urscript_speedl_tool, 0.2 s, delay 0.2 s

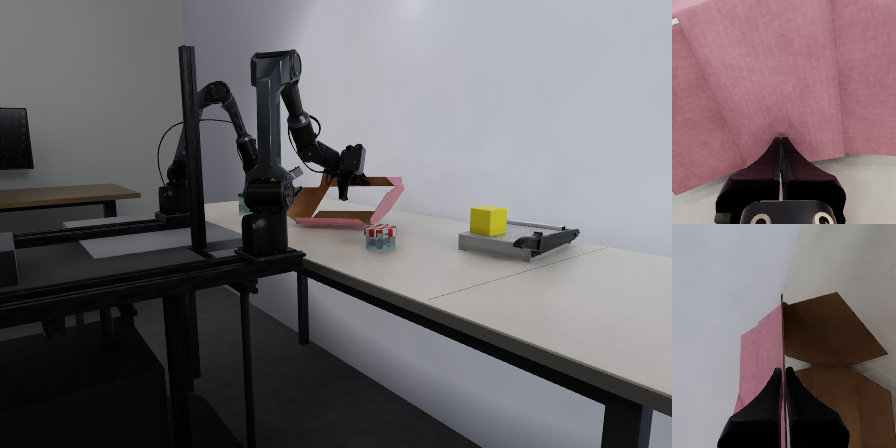R 82 125 1346, 73 42 53, -14 86 -48, 3. L -104 234 1499, 74 64 -21, -44 22 -87, 0. Camera 271, 0 18 98, 100 1 0

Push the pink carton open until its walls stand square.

speedl(in_tool([-0.039, -0.004, -0.025, 0.00, 0.00, 0.00]), a=5) # right
rq_move(255) # right
speedl(in_tool([-0.013, 0.001, -0.009, 0.03, 0.00, -0.03]), a=5) # left
rq_move(255) # left
